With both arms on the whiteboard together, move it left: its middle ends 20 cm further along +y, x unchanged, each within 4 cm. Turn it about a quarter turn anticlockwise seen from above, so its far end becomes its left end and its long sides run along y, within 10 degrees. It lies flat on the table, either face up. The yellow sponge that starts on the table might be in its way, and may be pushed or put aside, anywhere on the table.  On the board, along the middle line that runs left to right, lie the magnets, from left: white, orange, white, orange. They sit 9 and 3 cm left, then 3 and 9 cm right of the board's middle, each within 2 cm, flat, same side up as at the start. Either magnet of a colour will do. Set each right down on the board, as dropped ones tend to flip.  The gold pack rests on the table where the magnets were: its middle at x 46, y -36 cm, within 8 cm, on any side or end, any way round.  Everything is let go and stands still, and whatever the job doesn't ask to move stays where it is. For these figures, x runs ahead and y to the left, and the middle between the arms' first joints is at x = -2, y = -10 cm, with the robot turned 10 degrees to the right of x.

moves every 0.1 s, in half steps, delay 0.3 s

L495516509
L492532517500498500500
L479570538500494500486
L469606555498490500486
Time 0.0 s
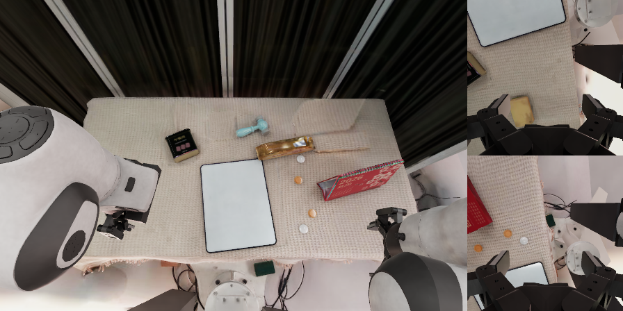C567 R570635251501600498483498402085e549548137 L447633275501600501482501402085e426548159

L456642570496486500474
L449664579494486503487
L445674583492486503476
L446676585492486505487
L448672585494488505476
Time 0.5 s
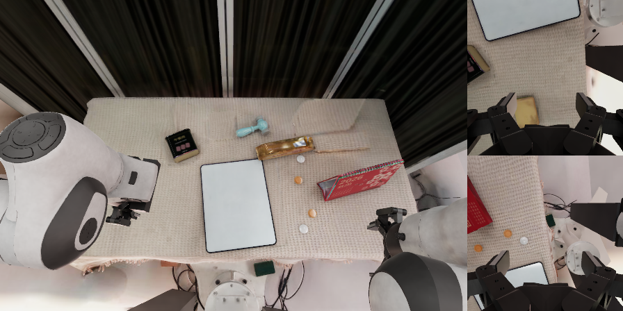C567 R570635251501600498483498402085e549548137 L444645282503600503487503401065e428545169

L448668589494488505487
L451658581494490503482
L455654573494492503493
L461642556496494500492
L468630541
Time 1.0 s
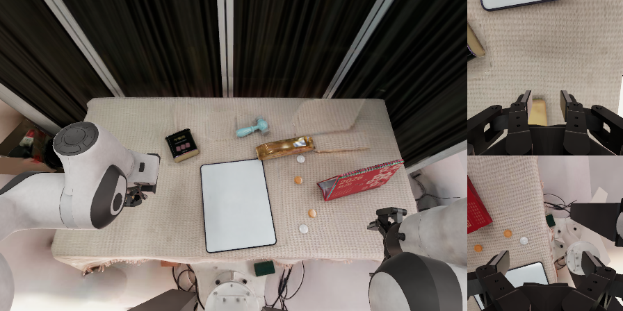C567 R570635251501600498483498402085e549548137 L435675296502600502497502400035e432542201

L475604528
L480582518
L489550513
L495526511
L499512510
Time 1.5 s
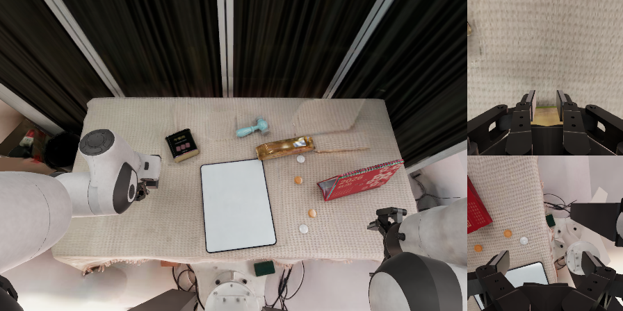C567 R570635251501600498483498402085e549548137 L429698303500600500500500400026e433549228

L501506508
L501506506
L500508504
L500508504
L500508504
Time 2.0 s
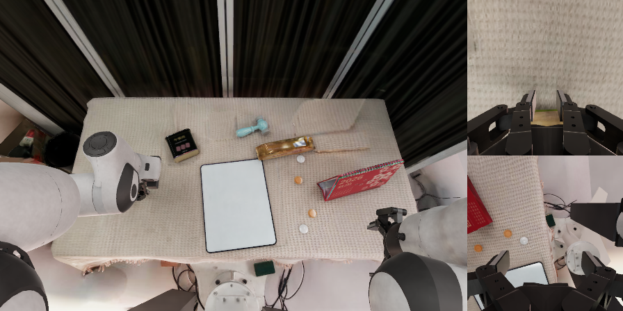C567 R570635251501600498483498402085e549548137 L428702305500600500500500400026e433552233

L500508504
L500508504
L500508502
L500508502
L502508502
L502506502
L502506502
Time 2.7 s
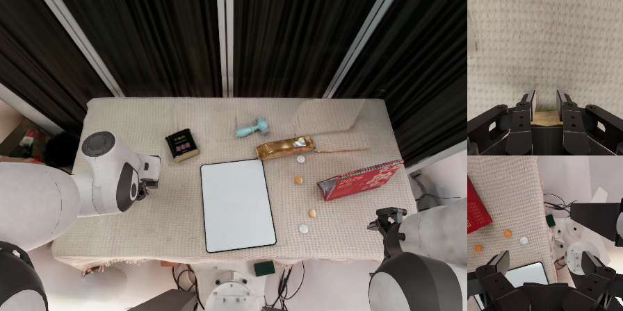C567 R570635251501600498483498402085e549548137 L428702305501600500500500400026e433552233

L502506502
L500506502
L500506502
L500506502
L502504502
L502504502
L502504502
L500504502
L500504502
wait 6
L484500501
L468500501
L442500499
L422500499
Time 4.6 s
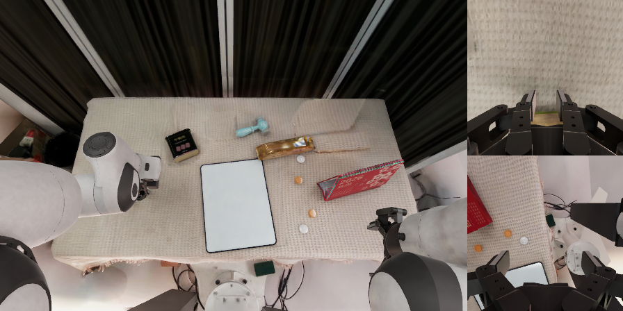C567 R570635251501600498483498402085e549548137 L428703305501600500500500400026e432552234

L407500499
L401500499
L405500499
L414500500
L440500500
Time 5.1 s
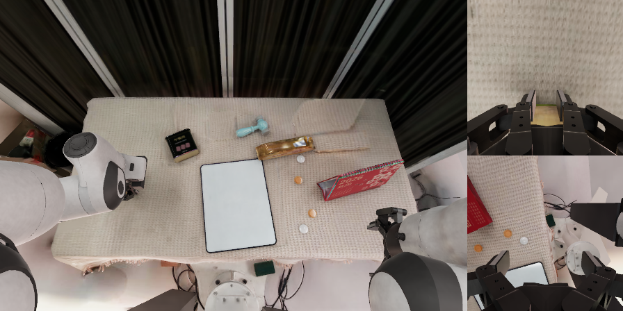C567 R570635251501600498483498402085e549548137 L416703305502600501500501400026e429553234

L460500498
L482500498
L496498496
L500498496
L500496496
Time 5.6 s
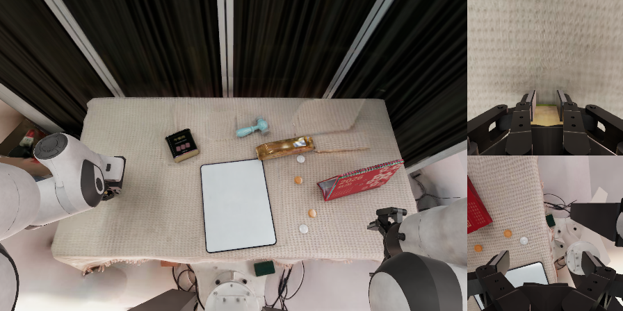C567 R570635251501600498483498402085e549548137 L402703306501600502500502400026e424554235

L500496496
L499496494
L501498494
L501498494
L501498494
L501498494
L501496494
L499496494
L500496496
L500496498
R486510499500488500495 L518480498
R472522501500478500495 L534462499
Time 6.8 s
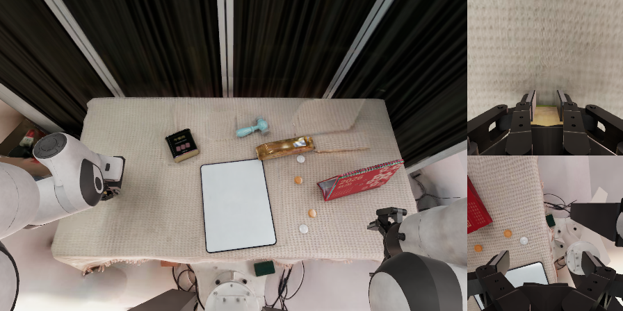C567 R570635251501600498483498402085e549548137 L402703305501600501500501400026e424554235

R444544499500454502486 L571428503
R421566497500436502491 L601396505498500502500
R405584495500422502481 L632386512500516502500
R397594494500418502489 L648388514500530504500
R397596494498416502480 L653418520500550504493
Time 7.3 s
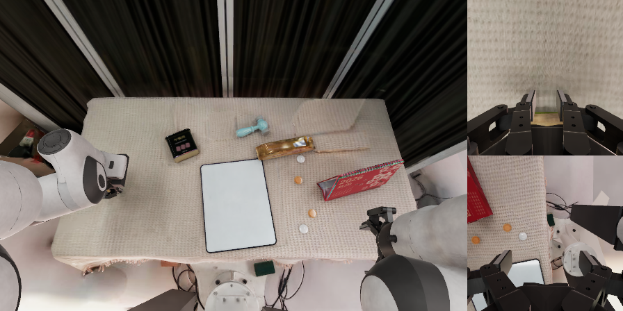C567 R566637252501600498495498400075e550548137 L407700307502600500499500400026e426553233

R397594494498416502490 L651448526501564506493
R399594495496414502481 L644476537501574506490
R397592495496414502490 L639492543499580506500
R397594495496416502480 L633502550499582506493
R397594495496416504489 L632506556499582506500
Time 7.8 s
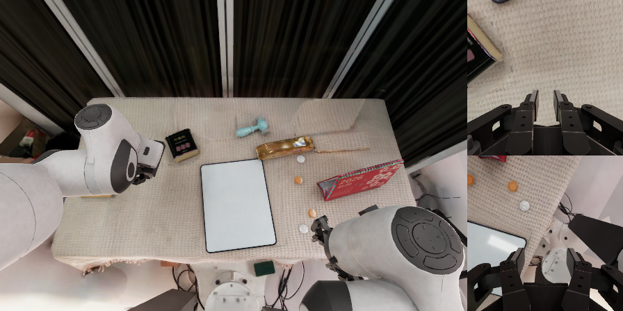C567 R548651252502600501546500411050e557547140 L437685313503600501472502404020e433548224

R397594495494416505480 L634510560499584508492
R397594494494416503490 L634510562499584508495
R397596494494416503481 L636508564499584508492
R397598494494416503490 L637506566501584506500
R403610495494422503482 L629520564501578506493
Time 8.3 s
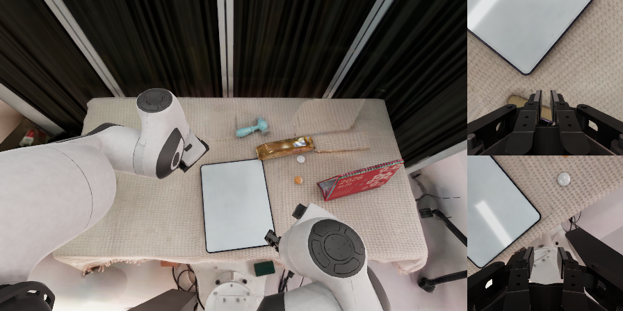C567 R529665252501600502586500449025e559543154 L466684321504600500427503432010e440551231

R409622498494428503492 L622538563501574508500
R430626502494446501490 L587566550501556508500
R448630503494462501500 L558586541501540508500
R470610505494478499500 L523582528501524506500
R484590505494486499500 L502568522503512506500
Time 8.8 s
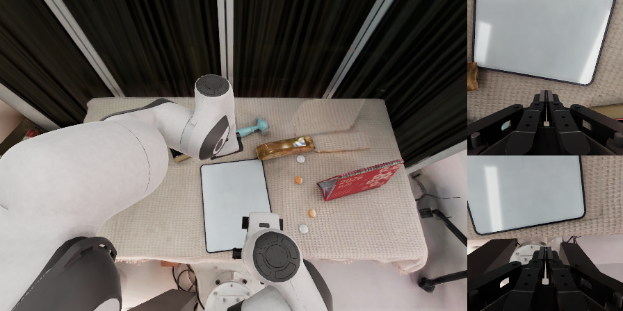C567 R512682250499600503600501497002e552541174 L493686330503600499403503476002e446560242

R491556507496490498500 L494536521507506505499
R493530507498492498500 L492508519509504505499
R495512507500494498499 L492492519509504505499
R496504504500494500499 L490486517509504505499
R498504502 L489486515509504505499
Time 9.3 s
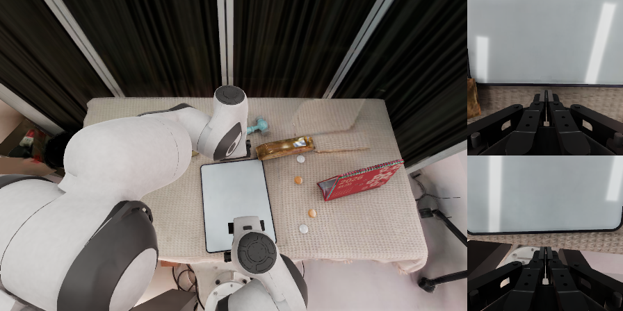C567 R507699250498600500600502508001e543545193 L499701332503600495401502488002e450570252

R500506500 L489490511507504505499
R500506500 L489490511507504505499
R500506500 L489490511507504505499
R500506500 L489490511507502505499
R500506500 L489490509507502505499
R500506500 L489490509507502507499
R500506500 L489490509507502507499
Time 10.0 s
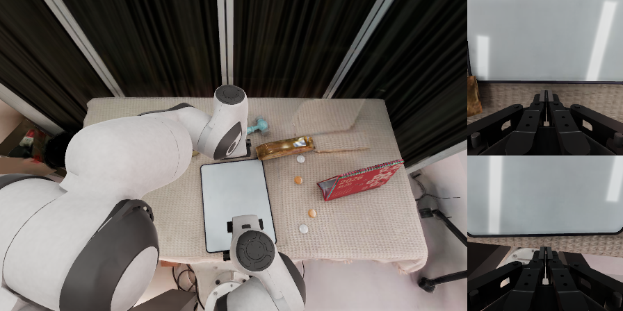C567 R507699251498600500600502509001e542546194 L500701333503600496401502489002e450570252

R500506500 L489490509507502505499
R500506500 L489490509507502505499
R502504502 L489490509507502505499
L489490509507502505499
L489490509507502505499
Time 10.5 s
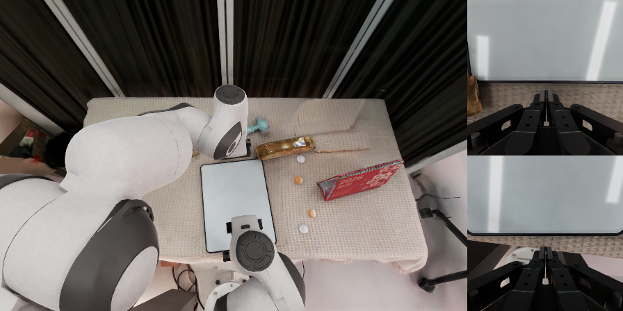C567 R507699251498600500599502511001e542546194 L500701333503600496401502489002e450570252

L489490509507502505499
L490492505504500504499
L494492501
L496494498
L498494498
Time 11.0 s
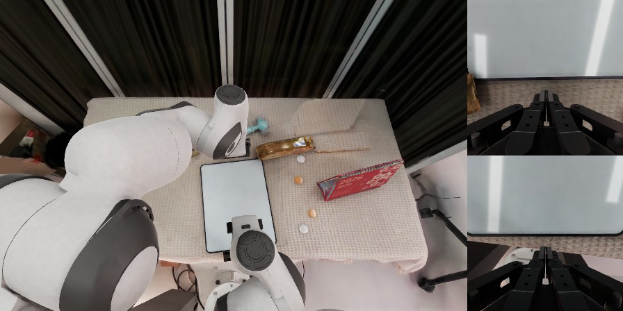C567 R507700251498600500599502511001e542546195 L498700335501600498400501491002e450570252

L498494498
L498494498
L498496498
L498496496
L498498496
L498498496
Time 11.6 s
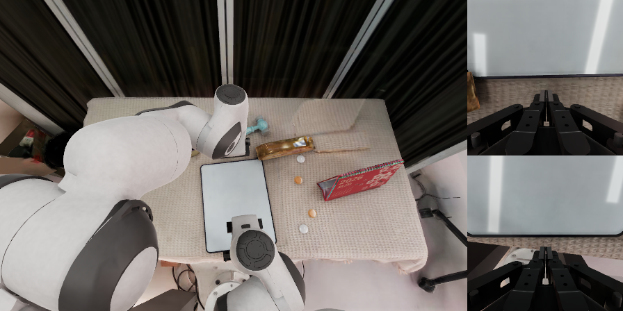C567 R507700251498600500599502511001e542546195 L498700335501600499400501491002e450570252

L498498496
L498498496
L498498496
R498510500 L497508494500498502499
R496520502500498498499 L495518490500496502499
R494526505 L495524488
R495528507 L497528490
R495526507 L499526492
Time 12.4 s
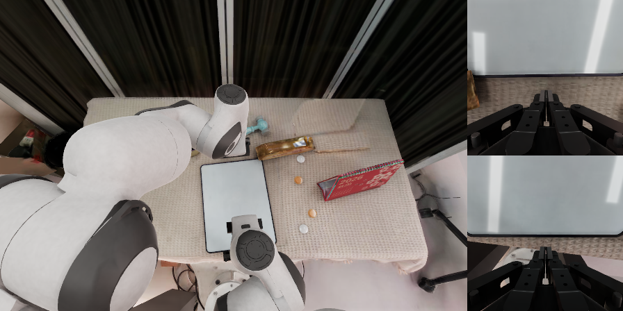C567 R507700251499600500599501512001e541546196 L498700335500600499401500490002e450570252

R497522506 L504526496
R499516506 L504524500
R501514506 L506526499
R501508506 L506522501
R501504506 L506520501
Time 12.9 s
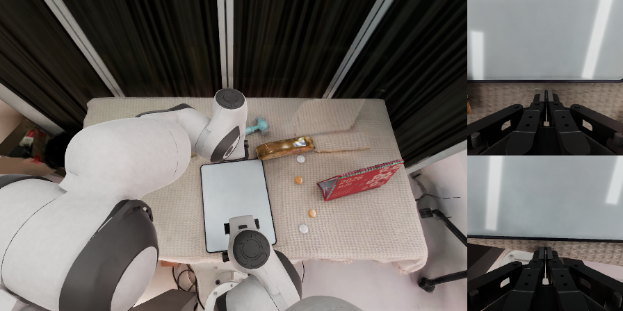C567 R506704251499600499599501514001e539548200 L497702334500600499401500489002e450570252

R499502506 L506518501
R499500506 L504516502
R500500504 L504514502
R500502504 L504514502
L504510504
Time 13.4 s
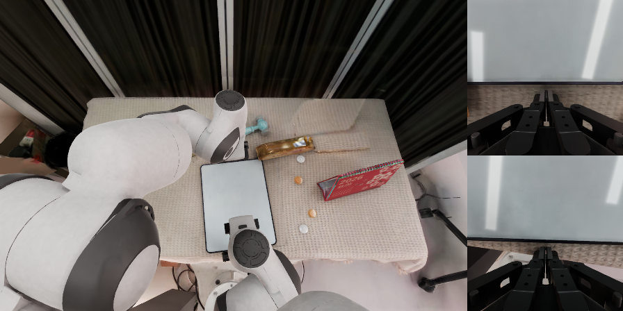C567 R506705251499600499599501514001e539549201 L497704333500600499401500489002e451571253

L504510504
L504508504
L504508504
L504508504
L504508504
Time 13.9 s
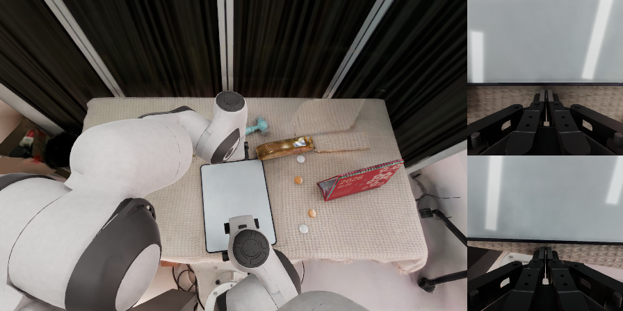C567 R506705251499600499599501514001e539549201 L497704333500600499401500489002e451571253

L504508504
R496500498 L504508504
R496500498 L502506504
R496500498 L502504504
R496500498 L503502506
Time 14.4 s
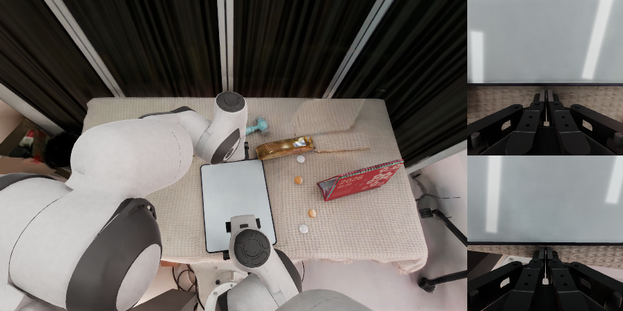C567 R507706252499600500599501511001e539549201 L497704333500600499401500489002e451571253

R496500498 L503500506
R496500498 L503500506
R496500498 L503500506
R496500498 L503500506
R496500498 L503500506
R496500498 L503500506
R496500498 L503500506
R496500498 L500502504
R496500498
R496500498
R496500498
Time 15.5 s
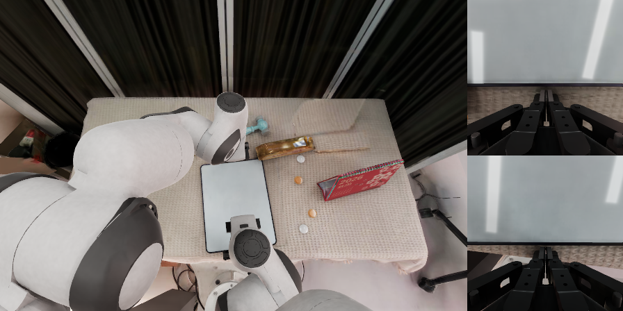C567 R507706252499600500599501511001e539549201 L498705334500600499401500489002e451572253

R496502502 L499502494
R495504509 L499502488
R495506511 L499502486
R495506514 L499502484
R496506516 L500502480
R496504518 L500502478
R494504521 L500502474
R494502525 L499502472
R494502527 L499502468
R495500529 L499502466
R496500524 L500502462
R498500518 L500502458
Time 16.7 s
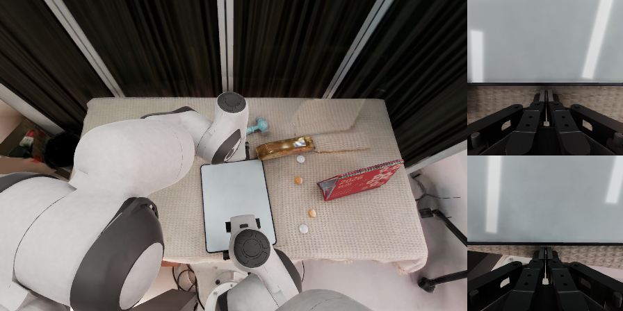C567 R506705252499600500599501511001e539549201 L498705334500600499401500489002e451572253

R498498522 L500502454
R498498526 L499502448
R497498532 L501504442
R498496538 L500504436
R493488533 L496496430
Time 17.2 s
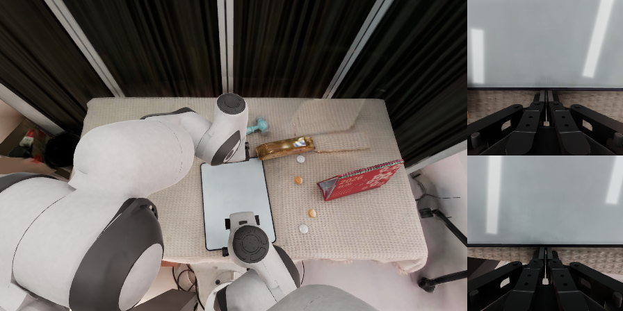C567 R506706254499600500599501511001e538549202 L498705334500600501401500489002e451571253

R489480529 L491490423494500501499
R484474522502496502499 L484488413492498501499
R479470514504494504499 L475484402490496503499
R479462508504490504499 L466482393488492503499
R480456506504486504499 L461482385488488503499
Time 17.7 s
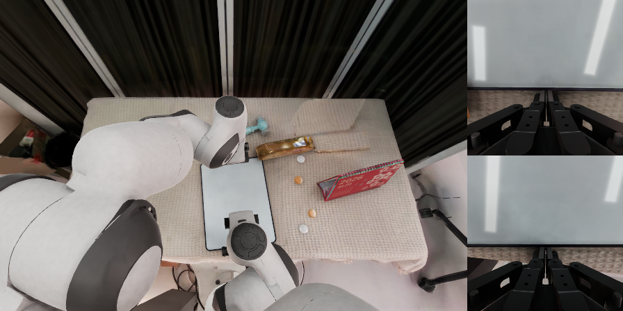C567 R506705254500600498599500511001e538549202 L498705334501600503401502489002e451570252

R500500500500500500499 L500500500500500500499
R500500500 L500500500500500500499
R503500506 L507502505
R504500504 L502500504
R504500504 L500500500
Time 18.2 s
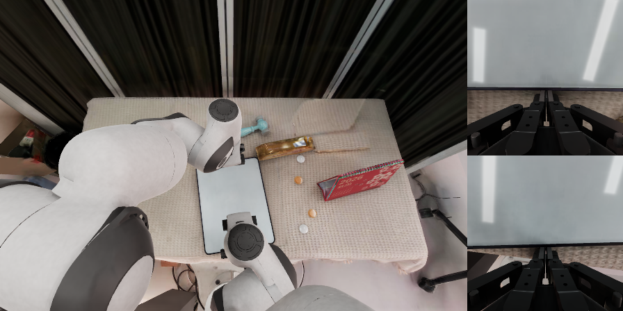C567 R505705253501600497599499512001e538549202 L494703332501600505401502485002e450568250

R504500504
R504500504
R504500504
R504500504 L496502502492500501499
R504500504 L493506507486500501499
L493508507486500501499
L496510504488500499499
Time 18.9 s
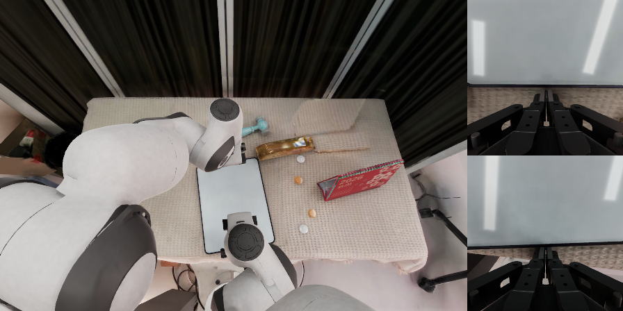C567 R505705253501600498599500511001e538549202 L495704333501600505401502485002e450569251

L500508500492502497499
L501506494492502497499
L501500492492502497499
L501500492494502497499
L501500492494502497499
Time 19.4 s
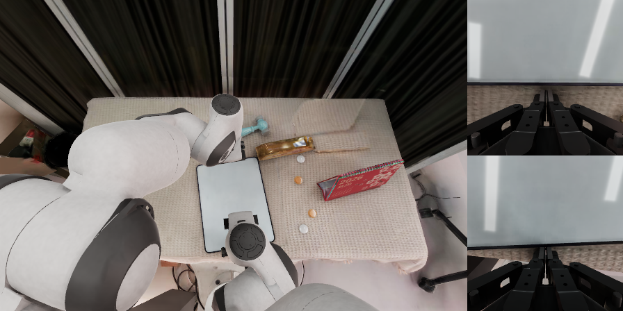C567 R506705253501600498599500511001e538549202 L494705334499600502401499484002e451571252

L501500492494502497499
L501500492494502497499
L501500492494502497499
L501500492494502497499
L501500492494502497499
L501500494494502497499
L502500496
L502500496
L504500496
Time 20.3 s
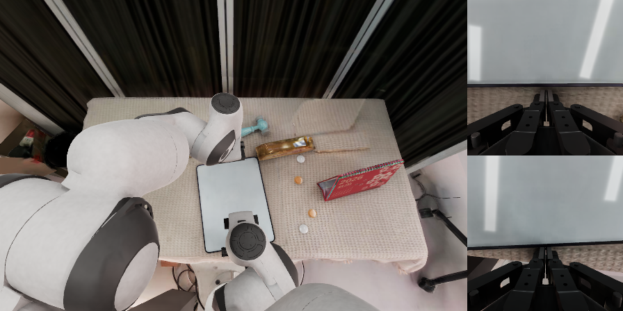C567 R506705254501600498599500511001e539549202 L494705334499600500401499485002e450571253

L504500496
L504500496
L504500496
L504500496
L502500496
L502500496
hold
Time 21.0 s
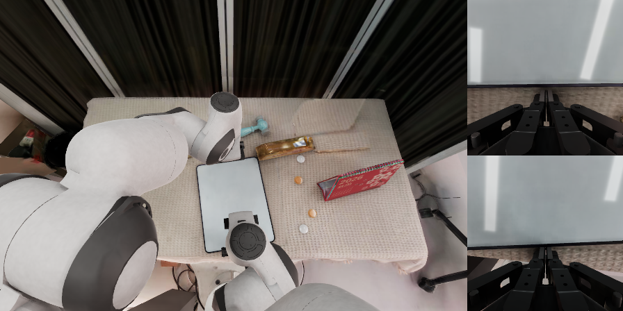C567 R506705254501600498599500511001e539549202 L494705334500600499401500486002e450571253

hold
R498500502500498500499 L501500492
R499502506 L503502488
R497502508 L503502486
R497504510500498500499 L502502482
R497502512 L502502480
R497502514 L504502478
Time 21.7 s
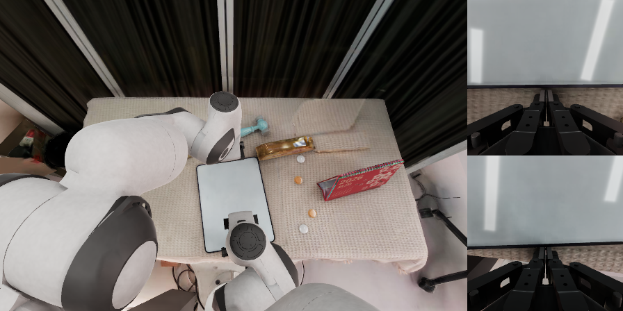C567 R506705254501600498599500512001e539549202 L494705334500600499401500486002e450571253

R496502518500498500499 L504502476
R496502520 L503502472
R494500523502498502499 L503502470
R494500525 L503502468
R492500527 L505502463
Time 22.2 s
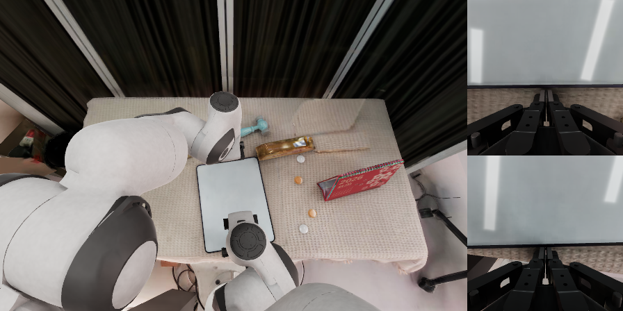C567 R506705254501600498599500513001e539549202 L494705334500600499401500486002e450571253

R491498529502498502499 L504502461
R489498531 L504502457
R487498533502496502499 L504502455
R486496540 L503502449
R484496544504498504499 L503502445
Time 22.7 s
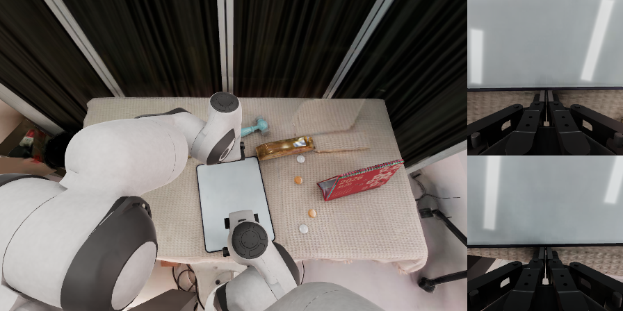C567 R507705254500600498599500515001e539549203 L494705333500600499401500486002e450571253

R484486546 L503494444
R484474546 L503484444
R482458548 L503474442
R483442550504500504499 L502464440
R487428551506496503499 L496458438498492502499
